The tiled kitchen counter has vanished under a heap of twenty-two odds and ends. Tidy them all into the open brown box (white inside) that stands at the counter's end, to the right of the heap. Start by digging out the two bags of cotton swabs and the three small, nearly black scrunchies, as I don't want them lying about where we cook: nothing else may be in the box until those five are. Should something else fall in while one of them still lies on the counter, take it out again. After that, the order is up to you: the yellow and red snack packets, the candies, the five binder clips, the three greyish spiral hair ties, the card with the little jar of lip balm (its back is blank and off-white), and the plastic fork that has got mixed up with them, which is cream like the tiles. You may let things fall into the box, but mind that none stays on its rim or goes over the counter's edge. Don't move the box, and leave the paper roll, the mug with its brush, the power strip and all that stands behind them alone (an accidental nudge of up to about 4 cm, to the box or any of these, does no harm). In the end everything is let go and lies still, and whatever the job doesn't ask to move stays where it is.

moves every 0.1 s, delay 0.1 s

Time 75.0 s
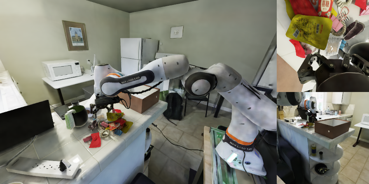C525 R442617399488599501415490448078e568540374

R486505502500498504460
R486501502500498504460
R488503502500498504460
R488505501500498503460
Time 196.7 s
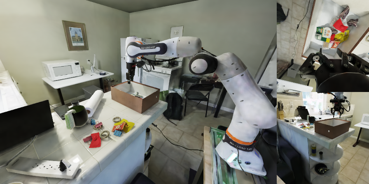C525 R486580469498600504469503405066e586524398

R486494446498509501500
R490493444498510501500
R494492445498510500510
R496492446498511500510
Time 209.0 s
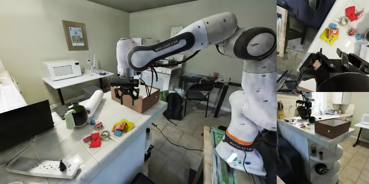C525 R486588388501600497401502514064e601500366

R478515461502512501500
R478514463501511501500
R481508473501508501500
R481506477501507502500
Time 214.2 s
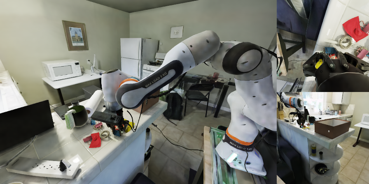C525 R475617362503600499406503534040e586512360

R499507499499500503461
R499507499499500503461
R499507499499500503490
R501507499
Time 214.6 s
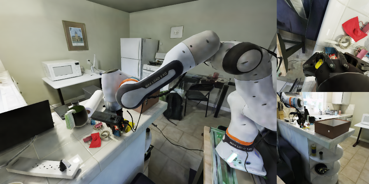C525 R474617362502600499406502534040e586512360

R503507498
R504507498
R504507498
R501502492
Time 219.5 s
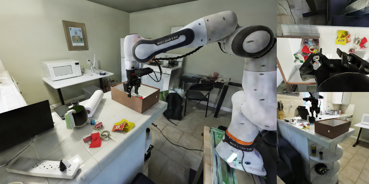C525 R493581407502600497440499420064e605498371

R477513465502478501500
R476513465501478501500
R476514466501479501500
R475515467501479501500
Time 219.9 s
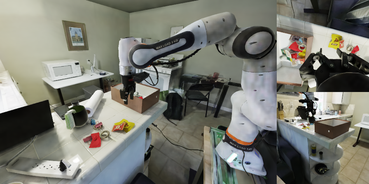C525 R488586394503600498458499409064e602500369

R474515468502480502500
R473515469502481502500
R478510479502485501500
R480508482501487501500
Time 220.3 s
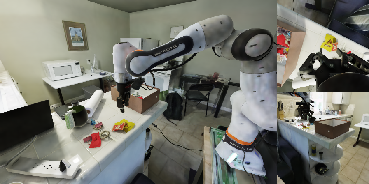C525 R482592383502600499475499403064e598502367

R480506486501489501500
R481506487501490502500
R482505488501491502500
R485503493501493501500
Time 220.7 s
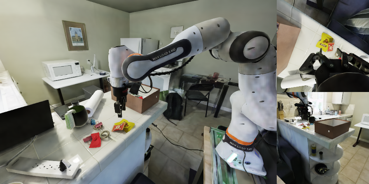C525 R479595377503600499484499401064e595504366

R486501495501494501500
R487500496501494501500
R487500496501494501500
R488501495501494501500
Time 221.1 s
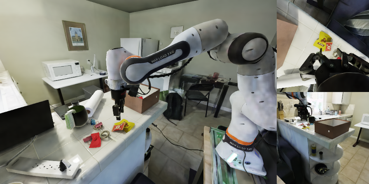C525 R477596374503600498488499401064e594505366

R488501495502495501500
R488501495502495501500
R488500496501495501500
R489499499501496501500
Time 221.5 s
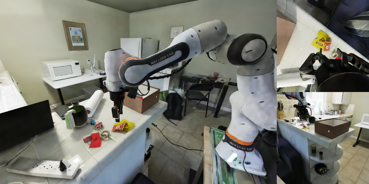C525 R476597371503600499491499400064e592506366

R490498501501497502500
R491497503501497501500
R492497503501498501500
R492497503
R492497503
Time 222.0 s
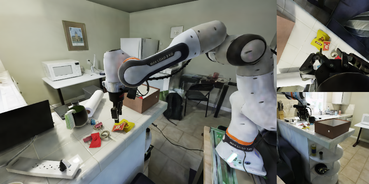C525 R475598371503600499492499400064e592506365

R493498503
R496499502
R498500501
hold
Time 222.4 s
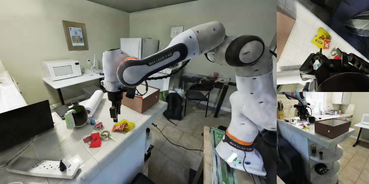C525 R473597371502600500493500400064e591507365

hold
R502499500
R503499500
R503499500
R503499500
R503499501
R502499501
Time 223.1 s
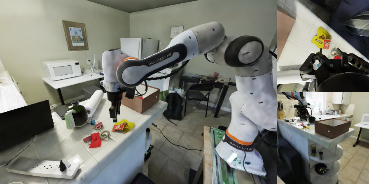C525 R473597371502600500493500400064e590507365

R502499500
hold
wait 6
R501512501502500500492
R501524502505501500492
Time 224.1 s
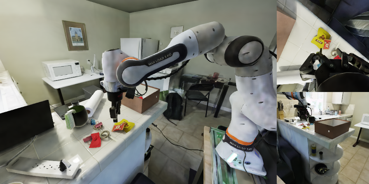C525 R473597371502600500493500400063e590507365

R501536502506501500494
R499543500506502501500
R496542500504503502500
R495537500503503503500
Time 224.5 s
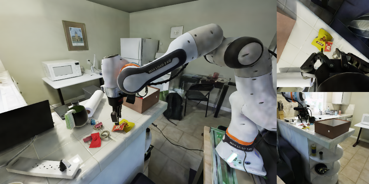C525 R475604372504600505494505400056e589508364

R495530501502502503500
R496525501501502503500
R496521500500502503500
R496517500500502503500
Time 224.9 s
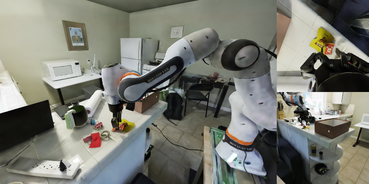C525 R475612372505600507493507400056e587510364

R496517500500502503500
R496517499500501503500
R496518499500501503500
R496516499500501503500
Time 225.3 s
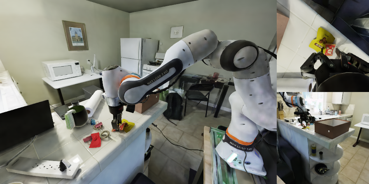C525 R475614372504600507493507400056e586511364

R495514499500502503460
R495512500500502503460
R496510500500502503460
R497511497500502502460
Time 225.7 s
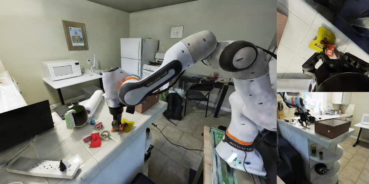C525 R474616373504600507493508401038e586511364

R498512494499501502466
R498512494499501502466
R498511495499501502466
R499511495
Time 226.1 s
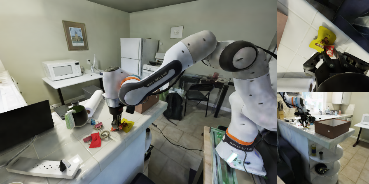C525 R474616373503600507493508401034e586511364

R499511496
R500510496
R500510496
R500510496
R500510496
R500510496
R500501496
R500493495
R500476495
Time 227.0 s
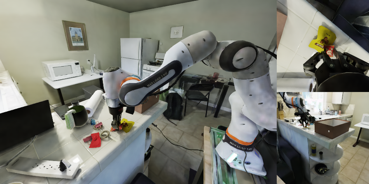C525 R474616373502600507492508401034e586511364

R500459494
R501440495
R503426497
R506420502499502499490
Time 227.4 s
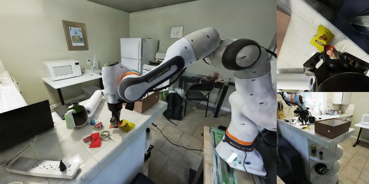C525 R473607372501600508493508401034e588509364

R508421506498504499490
R513437517498504499490
R517453527497505499490
R521471536497505498490
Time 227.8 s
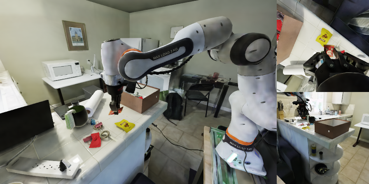C525 R474586375500600508490508401034e593505364

R524481541496505498490
R526486542496504498490
R529487541496504499490
R531487539496503499490
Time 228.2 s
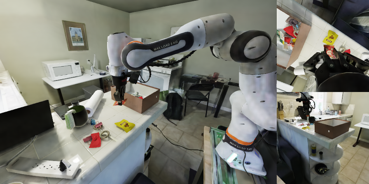C525 R478581387501600508483508402034e597503367

R532486538496503499490
R532486537496503499490
R532486537496503500490
R532488537495503500490
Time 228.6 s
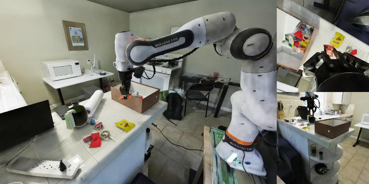C525 R485579401502600507478507403034e601500370

R532490538495503500490
R531492538496503500490
R531494538496503500490
R530496537496503500490
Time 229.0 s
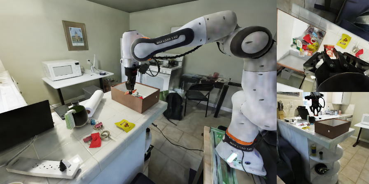C525 R492577414502600505472506404034e604499372

R529497536496503501490
R528498537496503501490
R527498537496503502490
R526499537496503502490
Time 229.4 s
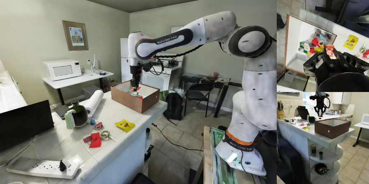C525 R500578427504600504467505406034e607498375

R524500537496502502490
R523501537497502503490
R522502538497502503490
R519503534497501503532
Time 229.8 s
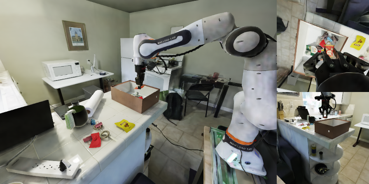C525 R507579439504600502463503407034e608498377

R516503531497501503532
R509500519498500503532
R502498510498499503523
R494497493499499503514
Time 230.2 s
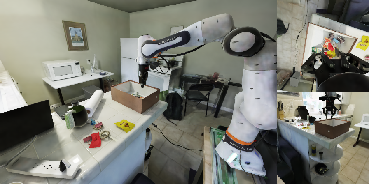C525 R513579448504600501460502408056e609498379

R488498482499500503505
R483498469499501503500
R481498460499503503500
R481498455499504503500
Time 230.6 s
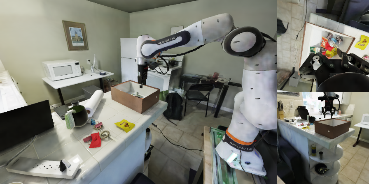C525 R511580444504600500460502408066e609498379

R482497454499505503500
R484496455499506502522
R485495456499506502522
R486496457500506502519
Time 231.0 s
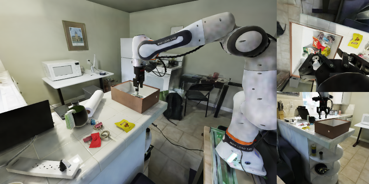C525 R504580431503600500456501410073e608498376

R487496457500507502510
R487498457500507502500
R487500458500507502500
R487503459500507502500
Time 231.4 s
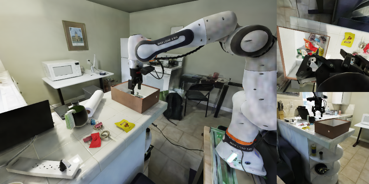C525 R498581417503600499450501413088e607497373

R487505460500506502500
R486508461500506502500
R486511461501506502500
R485515463501507501500
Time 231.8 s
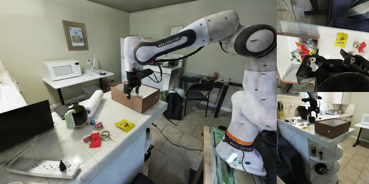C525 R494583404502600499445500416088e606498370

R484518464501507501500
R483521466501506501500
R483522469501506501500
R487517479501504501500
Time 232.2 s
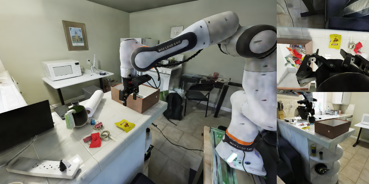C525 R489588392502600499440500420088e604499368

R489515483501504501500
R490512486500503501500
R490511487500503501500
R490510487
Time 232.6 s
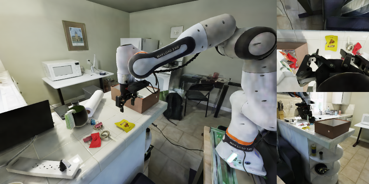C525 R487594385503600499437501422088e601500367

R492506492
R492505493
R492504494501502502500
R492504494
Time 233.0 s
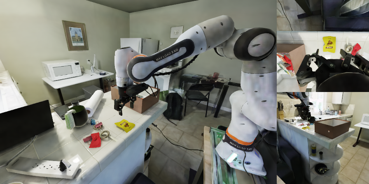C525 R485596382503600499436501423088e599501366

R493504493
R493505493
R494505494
R494503496
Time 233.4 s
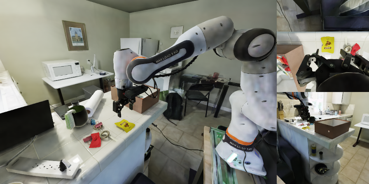C525 R484598380502600499436500423088e599501366

R495502499
R496500501
R496499501
R496499501
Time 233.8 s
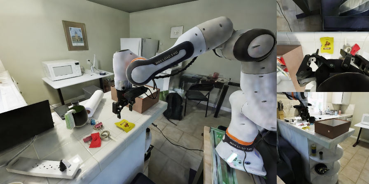C525 R484599379502600499436501424088e598502365

R496499501
R497499501
R498499501
hold
hold
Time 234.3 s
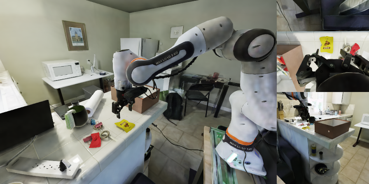C525 R483598379501600500435500424088e598502365

hold
hold
hold
hold
hold
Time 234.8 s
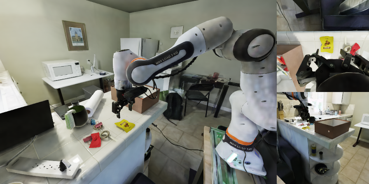C525 R483598379501600500435500424088e598502366

hold
R498509498504499496500
R497517496508497493500
R497527494512496489500
R497532493515495486500
R498535494512497488500
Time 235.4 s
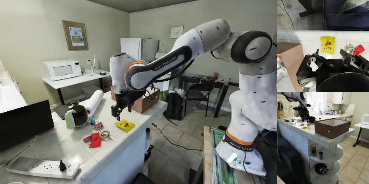C525 R483602379504600506437507422088e595503365

R498535497509498491500
R500530501505500494500
R502525505503500496500
R501517506502500498500
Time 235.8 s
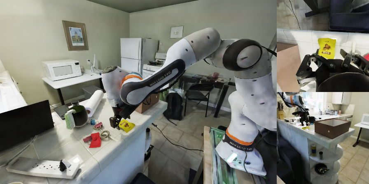C525 R482614377513598516441521422088e587510363

R500512504
R503507507
R506504510
R509502513
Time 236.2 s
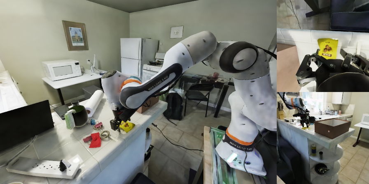C525 R482618378515598516442522422088e586512363

R511502513
R512502511
R513503509498499501500
R513504507496499502500
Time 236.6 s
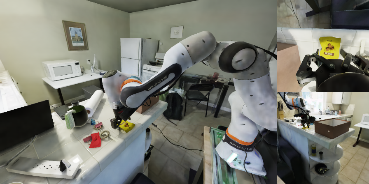C525 R482618381514598517441522423088e586511364

R513506505492499505500
R514508502488499507500
R514509500486499507500
R515509499487499507500
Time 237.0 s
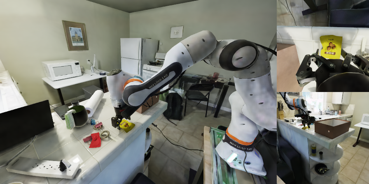C525 R482620382508599511439513422088e588510366

R515508498489498505500
R515507497492498504500
R515506497495498502460
R516505497496498500460
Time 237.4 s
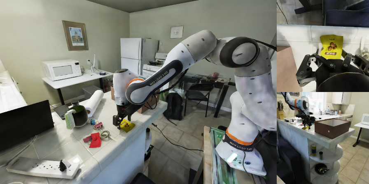C525 R482621383501600502439502421086e590508368

R517505498497499499460
R517507499498499498460
R517507499498499498460
R517507499498499498460
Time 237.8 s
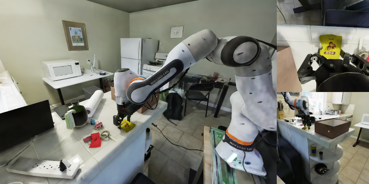C525 R481620382500600501439501421078e591507368

R517507499498499498490
R517507499498499498490
R516507499498499498490
R515507499498499498490
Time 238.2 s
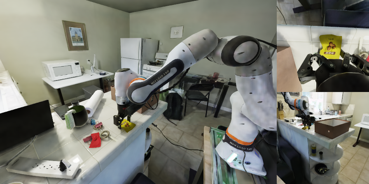C525 R482620382499600501439500421078e591507368

R515507499498499497490
R515507499498499497490
R515507499498499497490
R515507499498499497490
R515507499498499497490
R515507499498499497490
R515507499498500497490
R515507499
R515507499
R515507499
R515499499
R515490499
R515474499
R514459499
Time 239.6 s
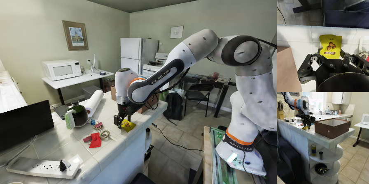C525 R482620382499600500439500420078e591507368

R512440498
R509427497
R507421496499498499490
R506421496498497499490
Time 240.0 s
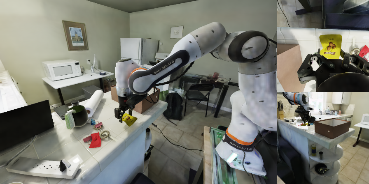C525 R484606383500600501439501421078e597503368

R508426503498495499490
R510432510498494498490
R513446522498493498490
R515459530498493498490
